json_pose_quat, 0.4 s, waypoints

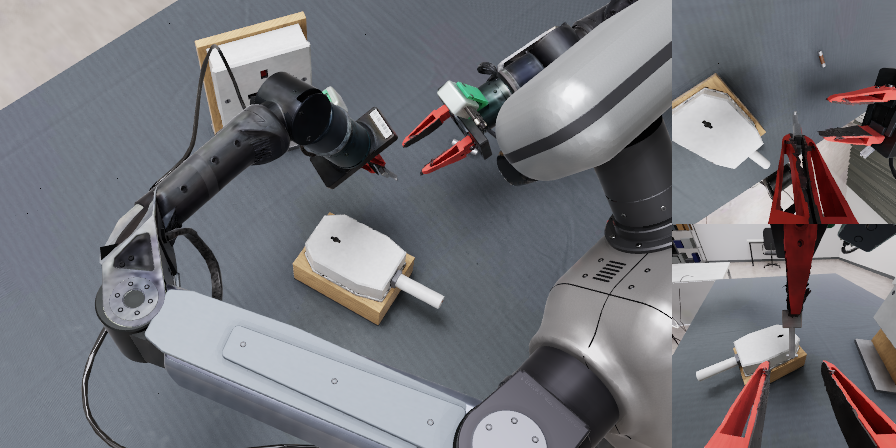R 366 -56 180, 24 91 -33, 97 -24 3, 41. L 383 7 203, -11 -50 -86, -24 -83 51, 6. Camera -28 461 1132, 36 -33 -87, -68 -73 0
{"right": {"position": [0.366, -0.056, 0.180], "rotation": [0.347, -0.639, -0.507, -0.462], "gripper": 0.041}, "left": {"position": [0.383, 0.007, 0.203], "rotation": [0.266, 0.955, -0.130, -0.021], "gripper": 0.006}}

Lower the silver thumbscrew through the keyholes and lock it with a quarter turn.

{"right": {"position": [0.417, -0.061, 0.084], "rotation": [0.317, -0.619, -0.649, -0.310], "gripper": 0.042}, "left": {"rotation": [0.266, 0.955, -0.131, -0.021], "gripper": 0.000}}
